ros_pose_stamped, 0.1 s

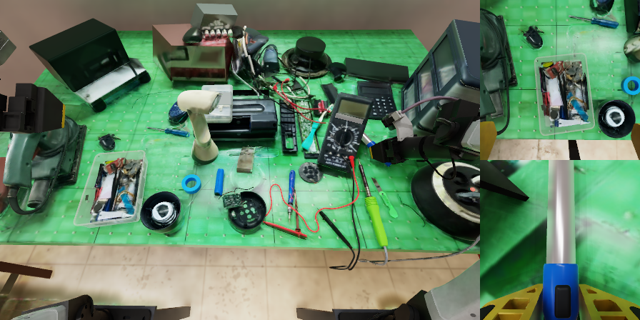R 435 -391 15, 52 35 -78, 41 -90 -13, 22. L 283 339 306, 48 0 -88, -1 -100 0, 94. Camera 53 3 550, 54 2 -84, 1 -100 -1
right_pose: {position: {x: 0.4350, y: -0.3905, z: 0.0149}, orientation: {x: -0.928, y: -0.177, z: -0.303, w: 0.129}}
right_gripper: {position: 0.0216}
left_pose: {position: {x: 0.2825, y: 0.3387, z: 0.3064}, orientation: {x: 0.968, y: -0.003, z: 0.250, w: 0.002}}
left_gripper: {position: 0.0940}

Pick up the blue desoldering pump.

right_pose: {position: {x: 0.4120, y: -0.4153, z: 0.0787}, orientation: {x: -0.931, y: -0.159, z: -0.311, w: 0.106}}
right_gripper: {position: 0.0000}
